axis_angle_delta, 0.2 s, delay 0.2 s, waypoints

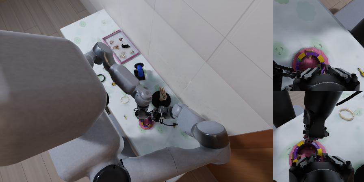R 303 -24 33, -45 38 -81, 65 76 0, 15. L 251 -26 35, -16 -21 -96, -79 61 0, 9. Camera 107 -174 1105, 21 31 -93, 83 -56 0

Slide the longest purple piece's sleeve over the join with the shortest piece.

right position: -0.3 0.2 0.0; rotation: 0.52 0.41 -0.75 0.4; gripper: 0.0
left position: 0.0 0.0 -0.1; rotation: 0.14 -0.45 -0.88 0.2; gripper: 0.0
